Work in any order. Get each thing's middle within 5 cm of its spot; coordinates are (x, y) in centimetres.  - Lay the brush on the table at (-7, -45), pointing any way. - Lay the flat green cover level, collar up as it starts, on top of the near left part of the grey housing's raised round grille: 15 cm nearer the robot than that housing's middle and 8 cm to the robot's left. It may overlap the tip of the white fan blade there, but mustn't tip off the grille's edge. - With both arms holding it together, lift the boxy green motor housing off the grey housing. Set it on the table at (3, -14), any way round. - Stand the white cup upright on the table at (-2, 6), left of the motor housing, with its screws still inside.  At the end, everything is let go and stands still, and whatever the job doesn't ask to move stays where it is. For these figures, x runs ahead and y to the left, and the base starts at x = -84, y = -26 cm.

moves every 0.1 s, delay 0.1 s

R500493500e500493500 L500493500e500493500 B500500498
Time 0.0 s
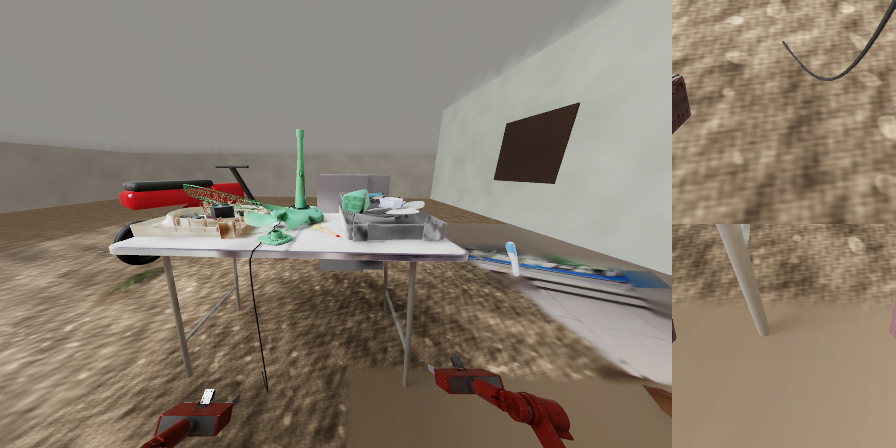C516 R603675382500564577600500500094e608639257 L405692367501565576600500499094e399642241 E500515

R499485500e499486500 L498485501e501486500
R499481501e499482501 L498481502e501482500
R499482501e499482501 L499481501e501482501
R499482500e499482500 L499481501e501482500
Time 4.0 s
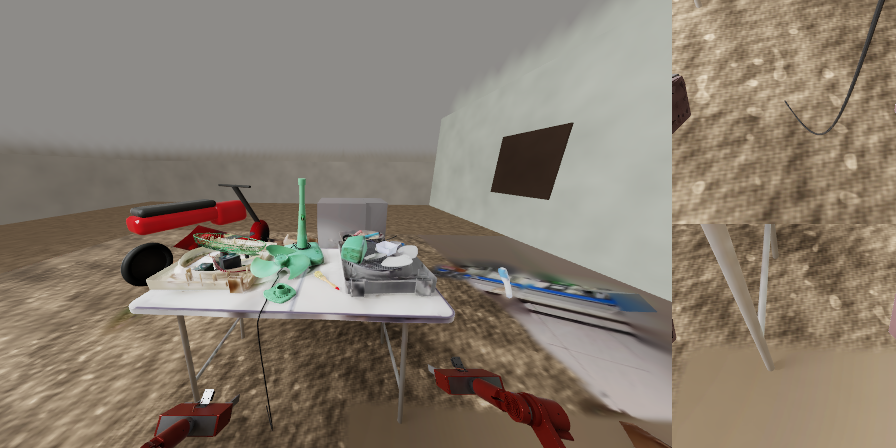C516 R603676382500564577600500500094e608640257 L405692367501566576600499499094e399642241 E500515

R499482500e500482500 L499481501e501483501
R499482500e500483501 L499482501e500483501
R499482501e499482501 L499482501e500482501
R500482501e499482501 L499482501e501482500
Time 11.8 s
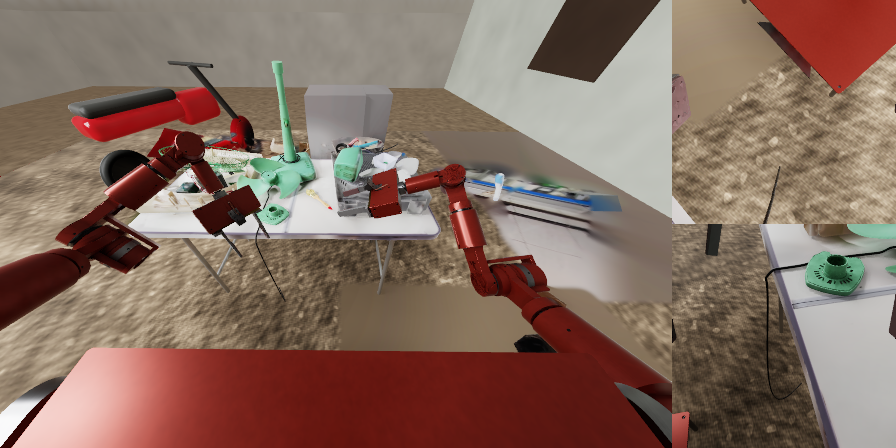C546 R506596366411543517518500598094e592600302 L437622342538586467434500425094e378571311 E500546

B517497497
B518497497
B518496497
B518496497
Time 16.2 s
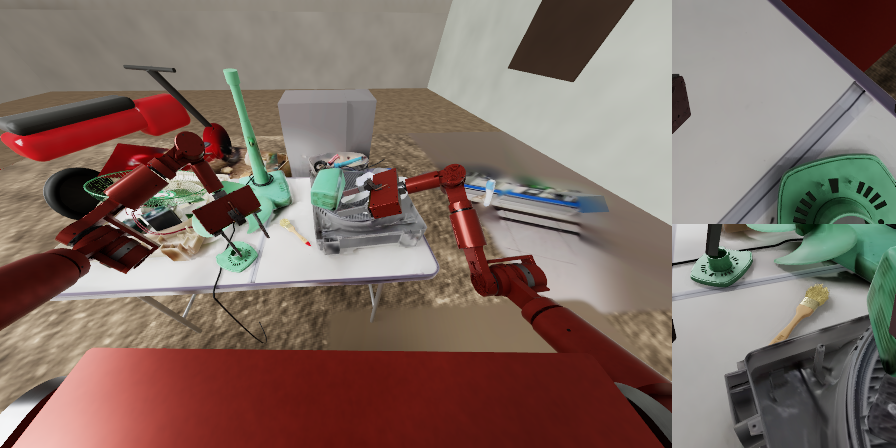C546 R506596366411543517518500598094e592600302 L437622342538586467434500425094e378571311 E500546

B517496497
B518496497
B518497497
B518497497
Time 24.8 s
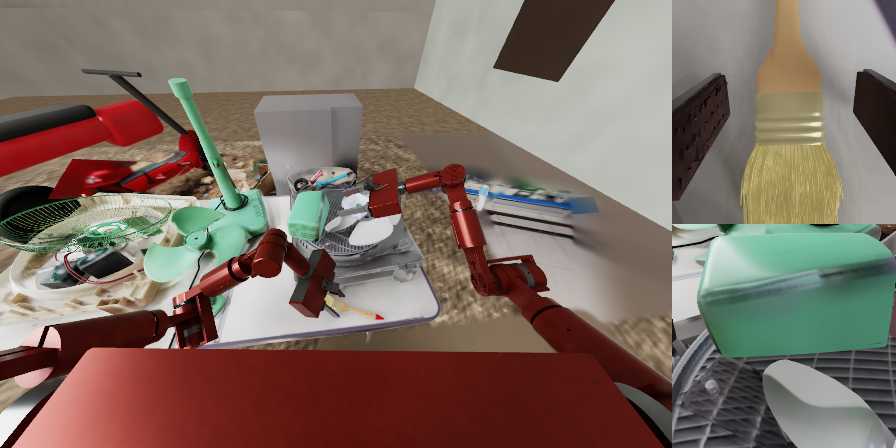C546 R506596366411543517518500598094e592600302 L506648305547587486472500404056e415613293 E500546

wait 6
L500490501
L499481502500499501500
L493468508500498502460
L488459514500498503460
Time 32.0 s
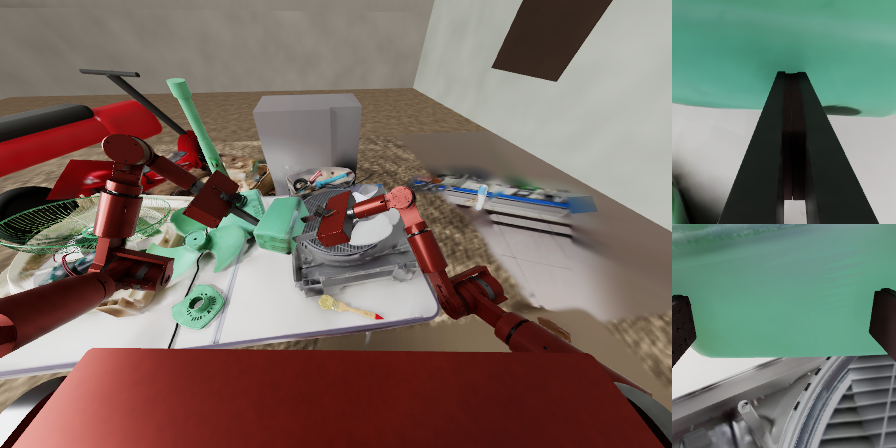C546 R471607345415550514517502599076e571606291 L441607351563578502504499400000e379592303 E500546

R469508464499502502500e494513484 L476507468498514499500
R471509464499502502500e499512486 L477508467498513499500
R473511464500502501500 L479509467498514499500
R475513463499503502500 L482512467498515499500
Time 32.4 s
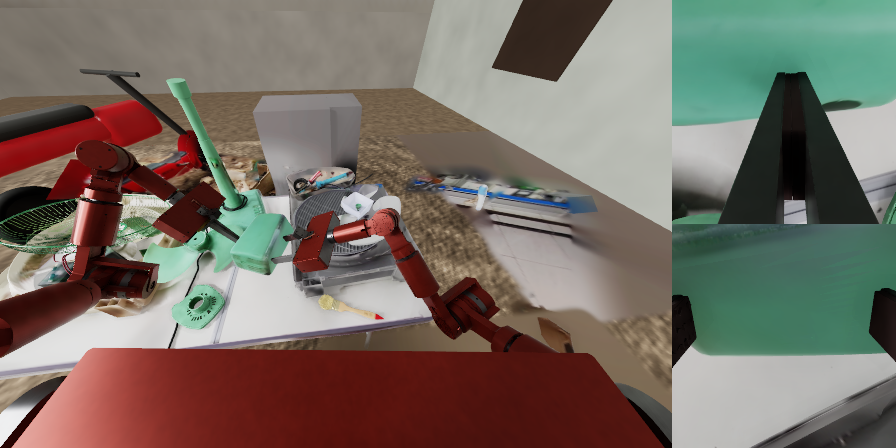C546 R459612329414549515520505598076e567613283 L429611337561578487484495401000e371594298 E500546

R477515462498504502500e499515480 L484514467498515499500
R485520463498505502500e507517480 L491519469497515500500
R492524465499506503500 L499523471497515500500
R495526472498505503500 L503526477497511500500
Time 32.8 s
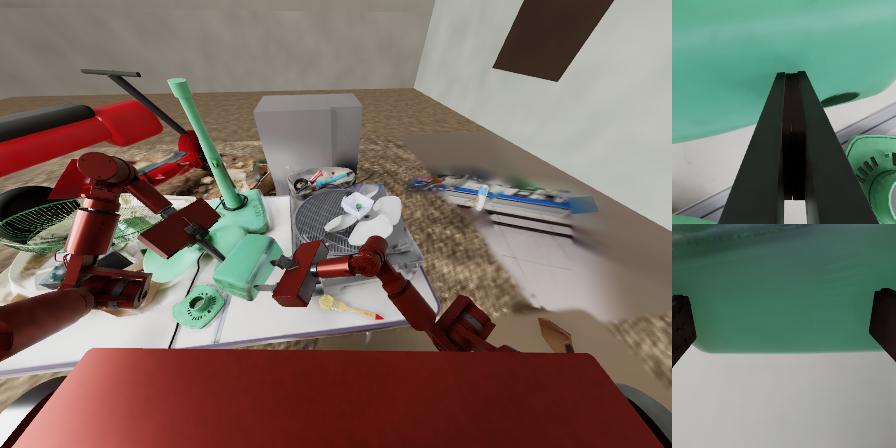C546 R451622311415548521529509595076e568621272 L421621322554578468461490409000e368597293 E500546

R496527479498504502500e513515481 L504527484497508500500
R498523489e515508495 L504523491499505499500
R499518497 L503519497
R499512499 L502513500
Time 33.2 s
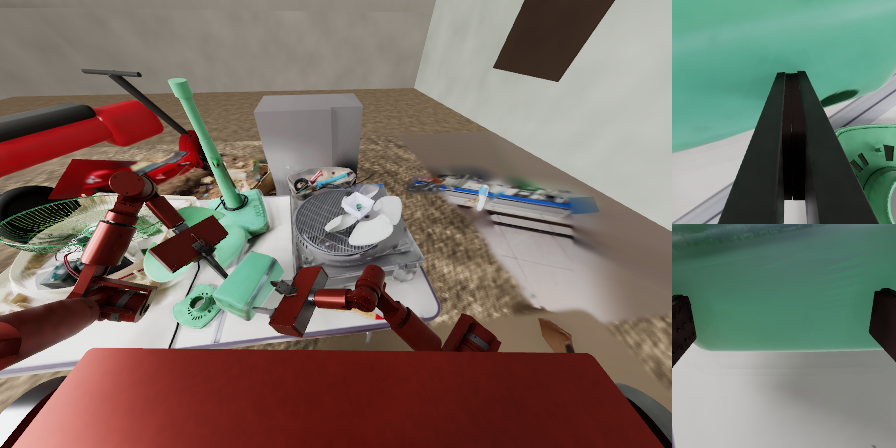C546 R450634305415548523532511594076e571626265 L421631317551577462454487412000e369602290 E500546

R499507500 L502509500
R498502500e505499505 L502504500
R498498500e504499506 L503500500
R499497500 L503498500
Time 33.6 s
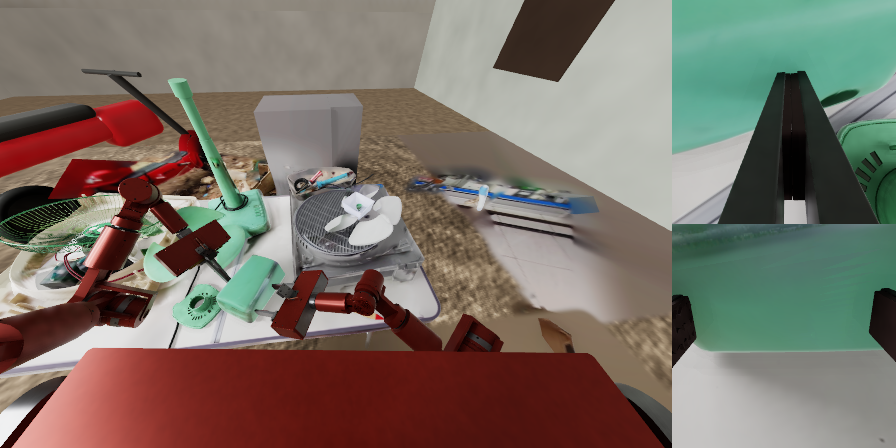C546 R450636305415547523532511594076e573627265 L421634317551577462454488412000e369603289 E500546

R499497500 L503498500
R499497500 L503499500
R498497500 L503499500
R498497500 L503499500
R499497500 L503499500
R507492498 L496494501
R514488496 L489491503
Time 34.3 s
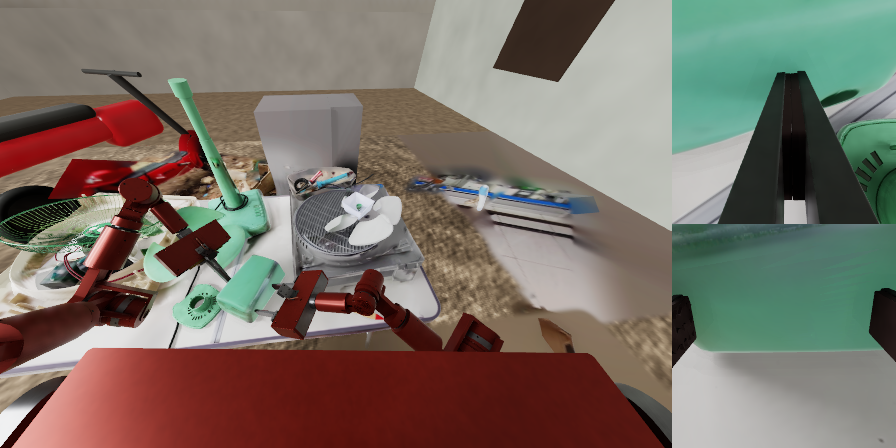C546 R451635305415547523532511594076e575627265 L421633317552577462453488412000e368603288 E500546

R529482495502497502500 L475488498501496497540
R541477496504494502500e540502517 L462487490501492495540
R546475498505492502500e546498522 L457488484502489494540
R548474498506491502500 L456489480503487493540
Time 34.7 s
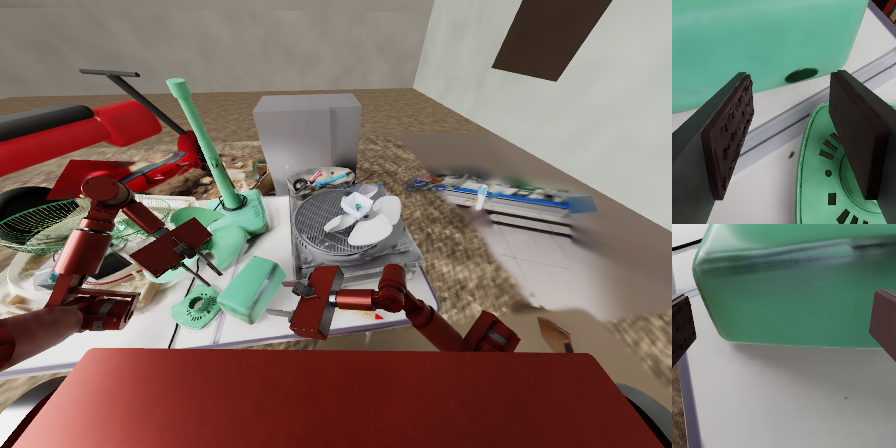C546 R466624302411541518523507597076e588627270 L408627314562573470462494408050e359602280 E500546

R544476499505492502500 L460491481502488494526
R539479499504493502500 L466492484502490495507
R528485499503495502500 L475494488502492496500
R519490500502497501500 L483496491501495497500
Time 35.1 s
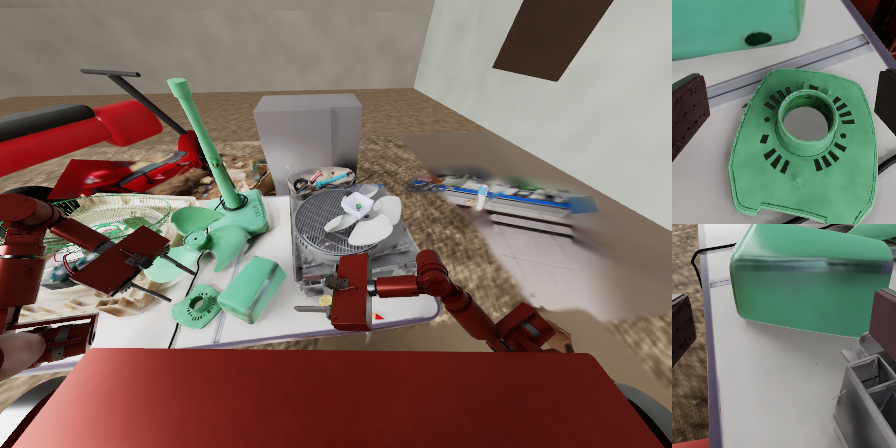C546 R481615301408538511513501599076e602626275 L394624308571568482475500403076e350603267 E500546

R510495501 L492498496
R503498500 L498500499
hold
hold
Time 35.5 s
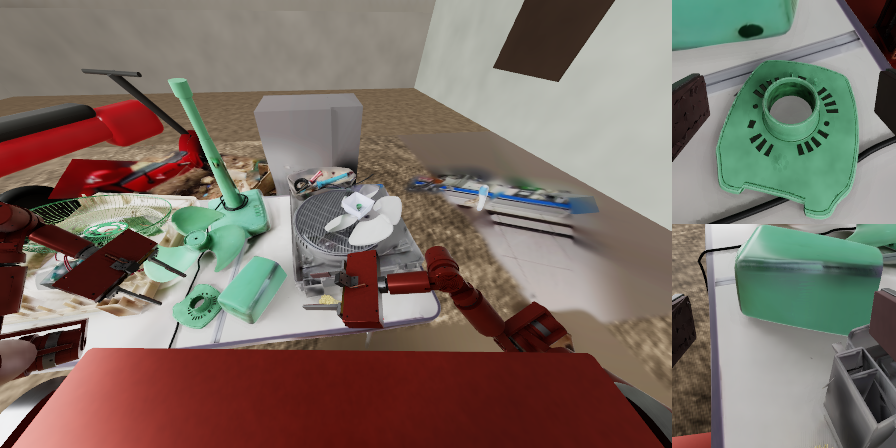C546 R485613301408537510511500599076e606625275 L391623307572567484478501402076e349604263 E500546

hold
L503506500
L506513499
L510522498
L513529498
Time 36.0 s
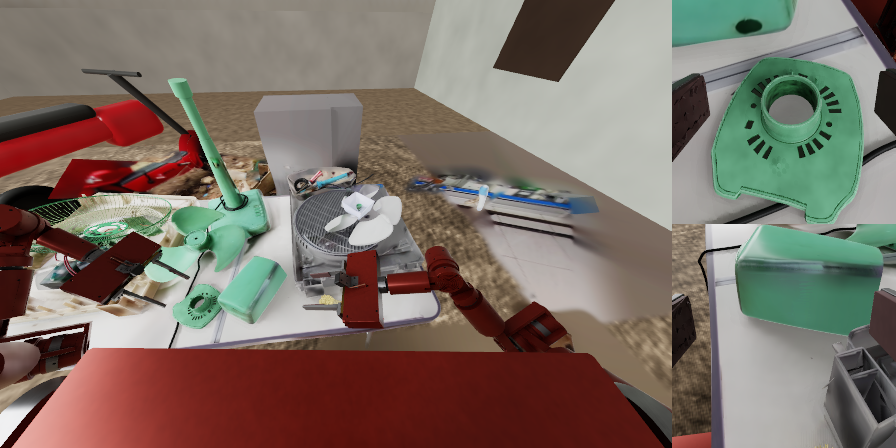C546 R485613301408537510511500599076e606625275 L393627306572567484478501402076e350606262 E500546

L513528497
L512526497
L510522498
L508518498
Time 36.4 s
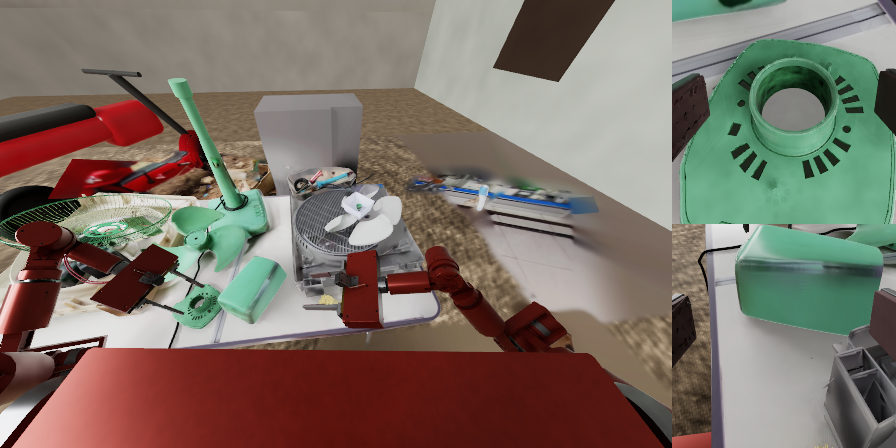C546 R485613301408537510511500599076e606625275 L398639305572567484478501402076e355612258 E500546

L505512499
L504508499
L502504500500499500460
L500501500500499500460
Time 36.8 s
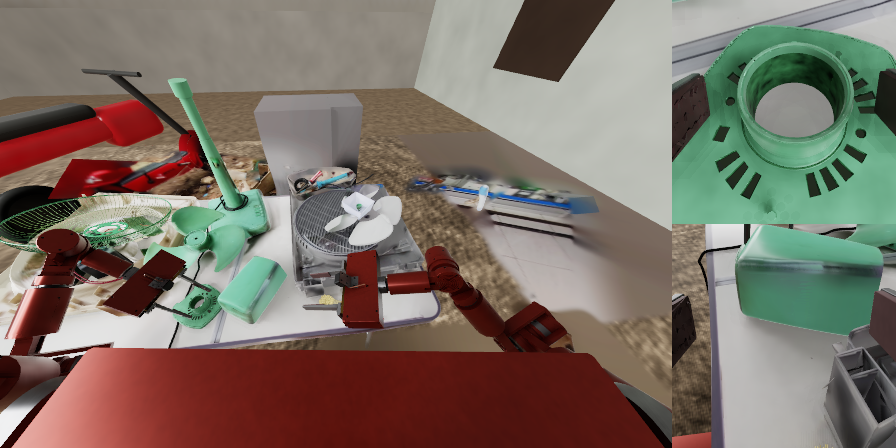C546 R485613301408537510511500599076e606625275 L400644305573567484478501402067e357615256 E500546

L500500500500500500460
L500500500500500500460
L500500500500500500460
L500500500500500500460
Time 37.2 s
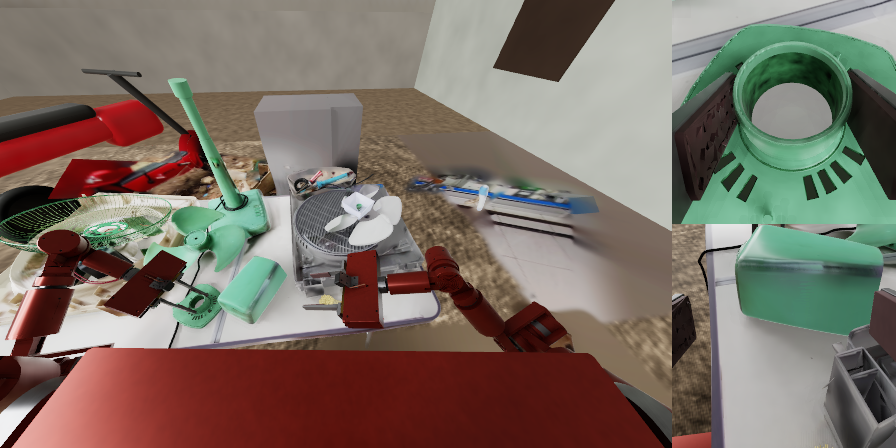C546 R485613301408537510511500599076e606625275 L400644305573567484478500402045e357615256 E500546

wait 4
L499489501
L497478502
L497464506
L497453508
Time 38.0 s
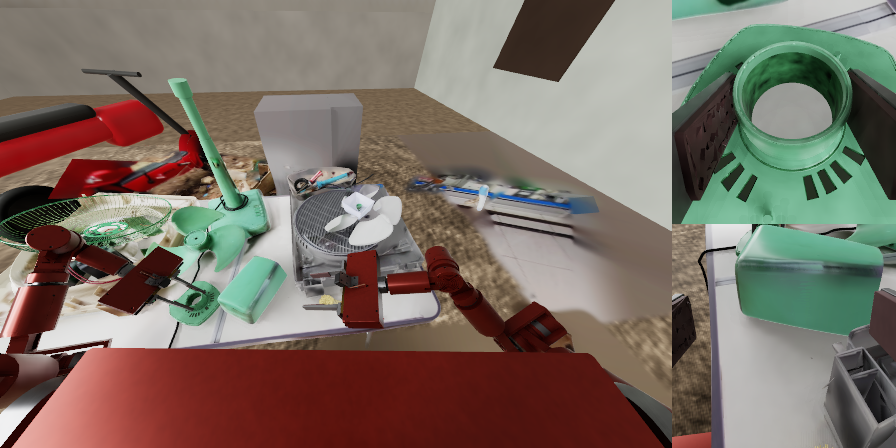C546 R485613301408537510511500599076e606625275 L400638306573567484479500402045e356612259 E500546

L505451512
L513453516
L528463521
L541474524
